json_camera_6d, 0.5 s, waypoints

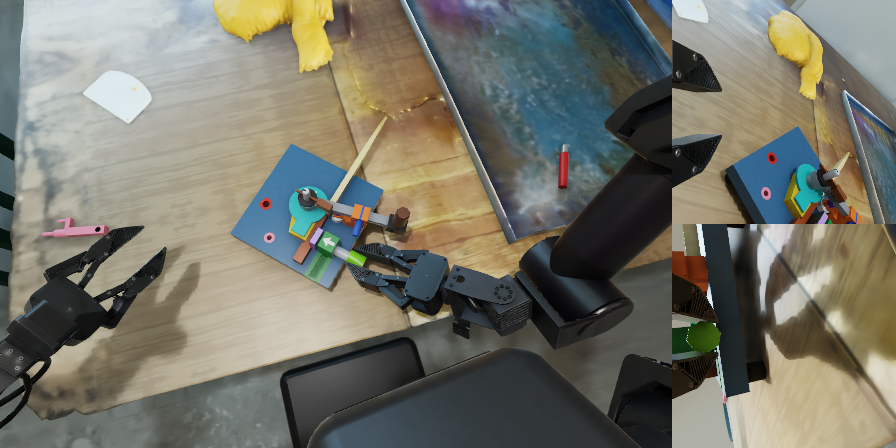R 39 65 654, -80 -21 56, -49 78 -40, 27. L -287 30 557, 38 -59 71, 63 73 28, 40. Camera 709, 0 -32 -95
{"right": {"position": [0.039, 0.065, 0.654], "rotation": [0.347, 0.594, 0.726, -0.486, 0.775, -0.403], "gripper": 0.027}, "left": {"position": [-0.287, 0.030, 0.557], "rotation": [0.683, -0.340, -0.646, 0.625, 0.730, 0.277], "gripper": 0.040}}

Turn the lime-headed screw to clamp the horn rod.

{"right": {"position": [0.040, 0.062, 0.654], "rotation": [0.232, 0.760, 0.608, -0.455, 0.637, -0.622], "gripper": 0.000}, "left": {"position": [-0.286, 0.030, 0.557], "rotation": [0.684, -0.339, -0.645, 0.624, 0.731, 0.277], "gripper": 0.040}}
